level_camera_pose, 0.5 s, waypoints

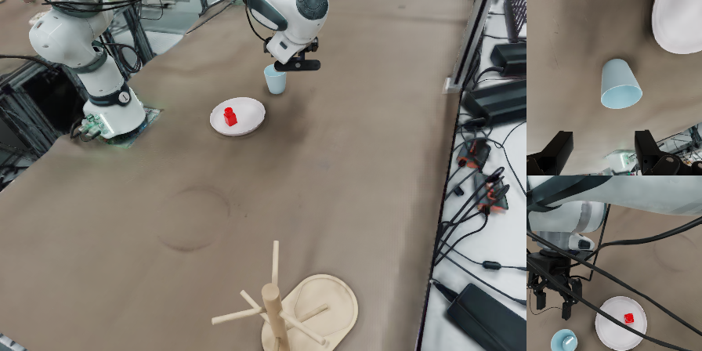R 5 566 980, -16 70 70, -99 -14 -9, 64. Camera 737, -9 75 66, 99 12 0
R501642495484570570401486491064

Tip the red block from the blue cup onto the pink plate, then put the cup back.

done
